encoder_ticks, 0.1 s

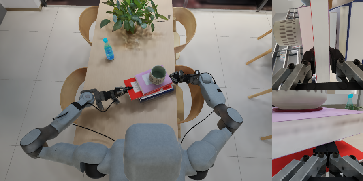R joints -8 45 -41 53 77 22 -81, 546 -118 106, 7 100 1, 100 -7 0, 0. L joints 26 -19 31 -105 36 -36 -15, 446 86 122, 36 -92 -15, -5 14 -99, 20. Camera 5 33 1141, 39 2 -92, 2 -100 -1
1961,2559,1577,2653,2921,2293,1131,0,2346,1836,2402,853,2461,1642,1882,20

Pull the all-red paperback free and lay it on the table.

1969,2556,1560,2656,2933,2298,1135,0,2347,1857,2400,853,2459,1628,1879,0
